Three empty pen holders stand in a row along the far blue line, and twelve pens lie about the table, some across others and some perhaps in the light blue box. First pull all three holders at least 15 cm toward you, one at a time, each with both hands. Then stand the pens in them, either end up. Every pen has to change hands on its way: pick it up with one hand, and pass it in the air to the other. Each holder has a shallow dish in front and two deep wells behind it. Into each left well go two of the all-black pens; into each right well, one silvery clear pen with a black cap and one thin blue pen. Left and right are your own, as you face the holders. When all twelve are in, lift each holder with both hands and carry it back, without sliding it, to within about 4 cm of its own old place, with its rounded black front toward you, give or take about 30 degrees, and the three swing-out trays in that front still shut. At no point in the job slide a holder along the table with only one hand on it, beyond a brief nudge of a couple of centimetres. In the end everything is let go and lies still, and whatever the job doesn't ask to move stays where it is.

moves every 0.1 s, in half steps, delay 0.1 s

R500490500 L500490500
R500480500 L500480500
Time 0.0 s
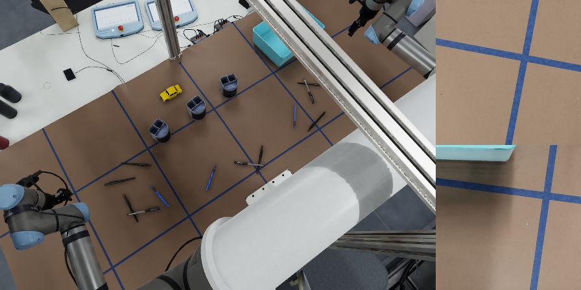C572 R675791492501600500576499565087 L347786278499600501574501568088

R487458494503514505460 L511458509509492495460
R473438488508526512460 L522438521518484491460
R436420468510540519460 L555418546527476486460
R407408449514550524490 L585406567532470483490
R380398435515556526460 L609398582534466481460
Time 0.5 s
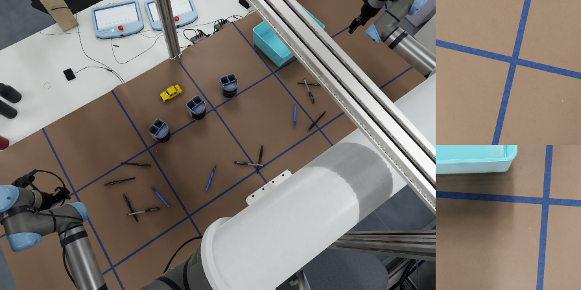C572 R673786492498600502580500560079 L349781280501600505571496570079

R364392426517558527464 L624392595537466481466
R392418439512544520479 L599416574528474485480
R388416438512544520480 L604414578528472485481
R383414434511546522485 L607412581530472483485
R371406427514550524494 L618404590532470483494
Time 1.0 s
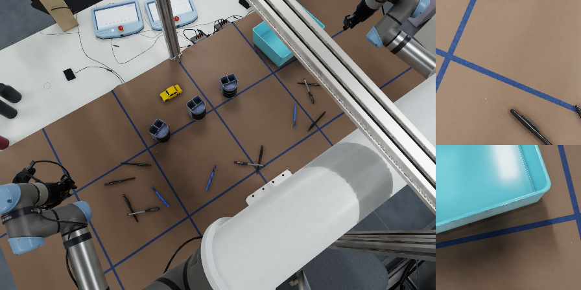C572 R655771482487598512594508534031 L366766293508597524556476579031

R395424442510540519500 L596422572526476485500
R389418439512544520500 L604418575527474483500
R400426446513546521500 L592428568530474483500
R407430449514550524500 L587432564531470481500
R431448461510540519500 L564450548526476485500
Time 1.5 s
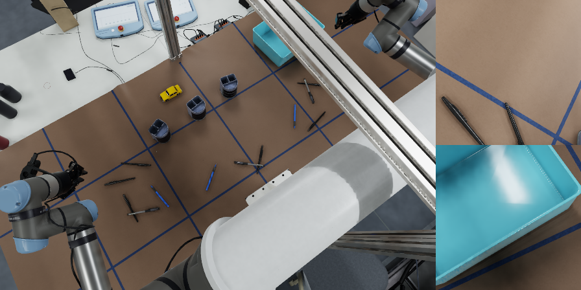C572 R638759473481596522598517512028 L381753305511591539542460582028

R454464475509528515500 L544466531519484490500
R473480486505516509500 L527480517511490493500
R485488493503508505500 L514490509505496497500
R493494496 L507496504
R497498497 L504498501
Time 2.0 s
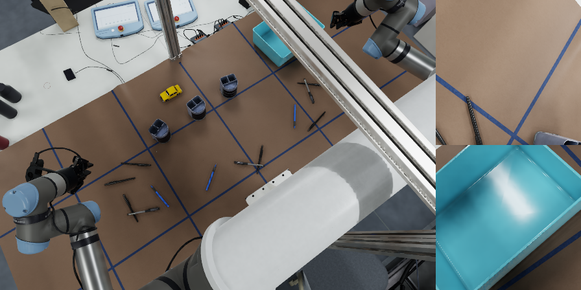C572 R631754469478593529597523499028 L387748310512587549532450581028

hold
hold
L501506514
L505526551496500502500
L517556608493500505500
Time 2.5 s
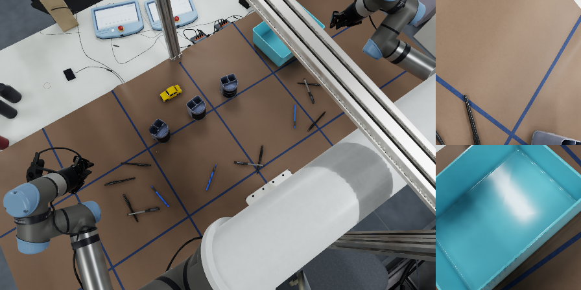C572 R631754469478593530597524498028 L388748310512586549532450580028

L542592678489500507500
L583628748488500511500
L578610713491500508500
L631634753492502509500
L609602689495502506500
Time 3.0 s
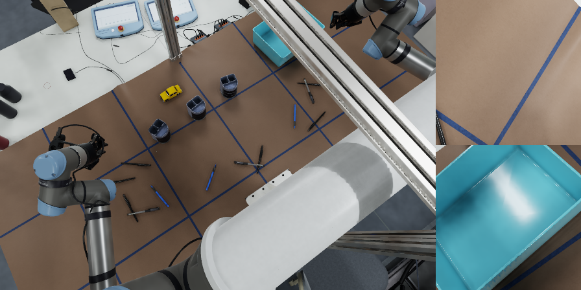C572 R631754469478593530597524498028 L395761336509589545534455583028

L674628732495502506500
L643598678
L723626720
L682596669
L642572623
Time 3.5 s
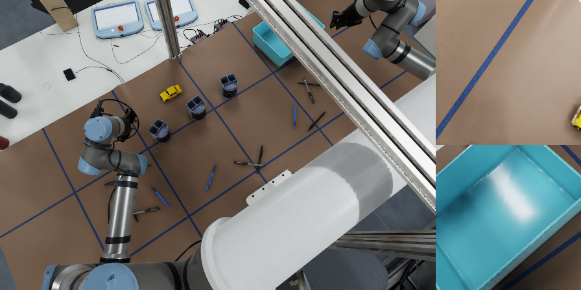C572 R631754469478593529597524498028 L417778367507590543536458583028

L716590650503500500500
L674568613
L776592650506500499500
L726570616
L674552584
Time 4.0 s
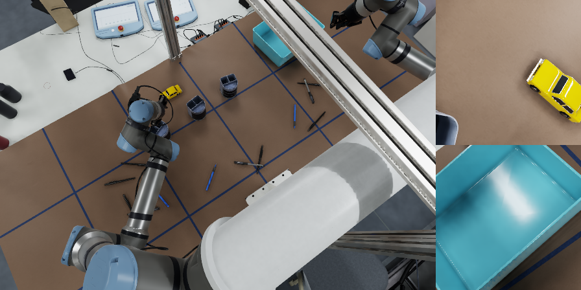C572 R631754469478593529597524498028 L447791388507590544536457583028

L740558592504500495500
L688544567
L766550580505498494500
L703536556504498495500
L739534553505498494500
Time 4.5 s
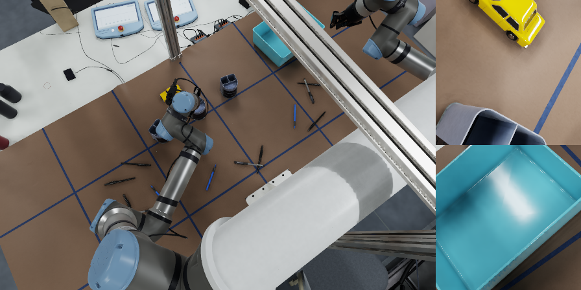C572 R631754469478593529597524498028 L483799402509588546535454582028

L735526542506498492500
L702518532505498494500
L640510519504500495500
L578504510
L529502503
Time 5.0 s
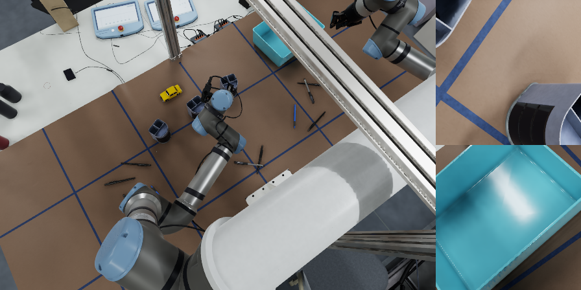C572 R631754469478593529597524498028 L517803408511586549532450580028

hold
L484500500
L477500499
L477500499
L477500499
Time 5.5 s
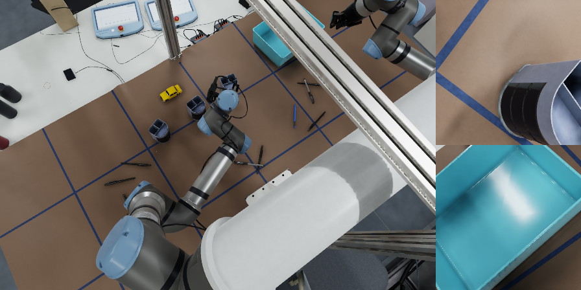C572 R631754469478593529597524498028 L521804409512586549532450580028

L484500500
L493498499
hold
L504498501
L507500501
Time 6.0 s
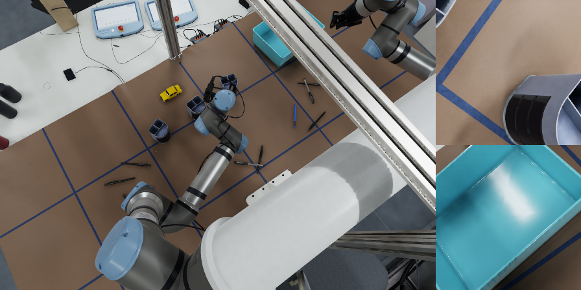C572 R631754469478593529597524498028 L518804409512587549533450580028

L507500501
L507500501
L507500501
L506500499
L506502499
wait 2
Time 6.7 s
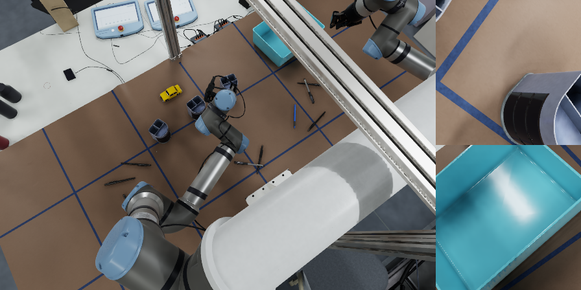C572 R631754469478593529597524498028 L519803409512586549533450580028

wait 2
R492504501
R467518502500502500500
R428540503500506503500
R382568498499510504500
R333596489499514507500
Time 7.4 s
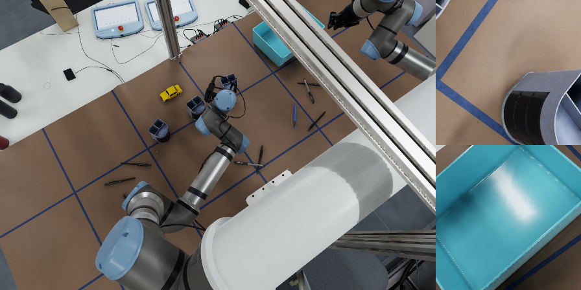C572 R627756469478593530597524498028 L519804409512586549533450580028

R287622469500516513500
R324600468498514512500
R296616443497516516500
R271628409495518522500
R314604421496514517500
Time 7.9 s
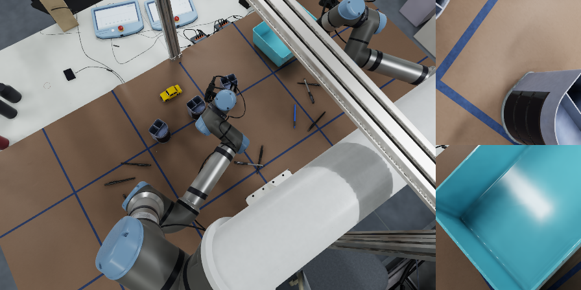C572 R600771465475592531595529490028 L519804409512586549533450580028

R288616387492518522500
R276624354490518525500
R322598376491516521500
R311604349487516525500
R316600330484518526500
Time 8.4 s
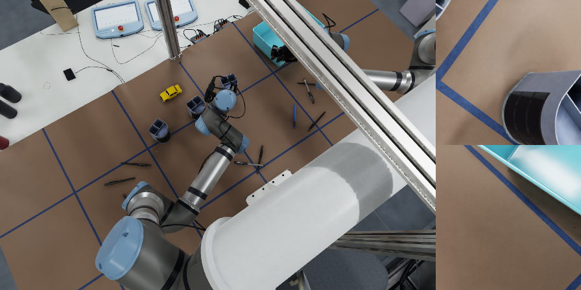C572 R569788448467590530590539481028 L519804409512586549533450580028

R358578361488514521500
R362574353485514521500
R383562362486512520500
R407550384487510515500
R434536417491508511500
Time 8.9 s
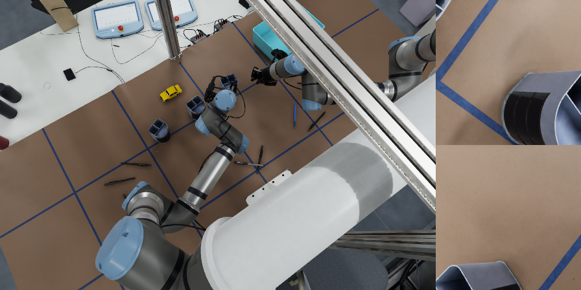C572 R547800426459587526583548472028 L519804409512586549533450580028

R460522448495506506500
R479512472
R490506487
R497504495
hold
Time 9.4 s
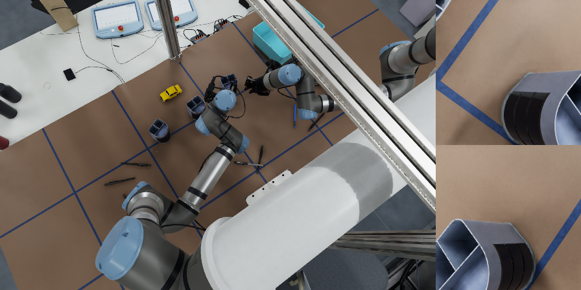C572 R540803418456586525580550468028 L519804409512586549533450580028

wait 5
R495504509 L495504509
R490508518 L493508518
R485510524 L490512525
R481512529 L489512532
R479512532 L486514535
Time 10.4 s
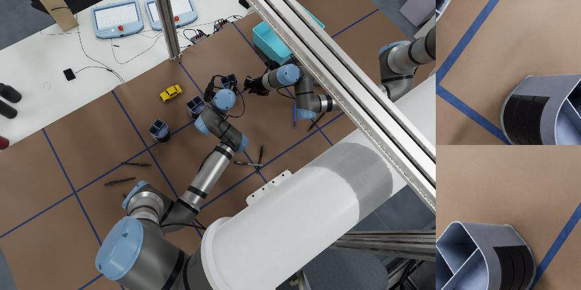C572 R539805419457587525580550468028 L518805410512586549533450580028

R479514532 L487514538
R478514533500502500500 L487514538500502500500
R478514533 L487514538
R478514533 L487514538
R478514533 L487514538
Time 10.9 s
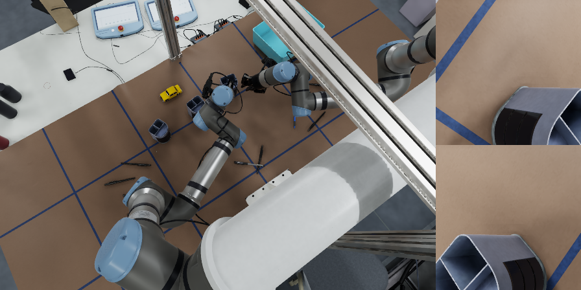C572 R536807424457587525580550467028 L516807415512587549533450580028

R479514532 L487516538500502500500
R480514530500502500500 L488516537
R484512526 L491512529
R484512523 L491512526
R485512521 L494512523500502500500
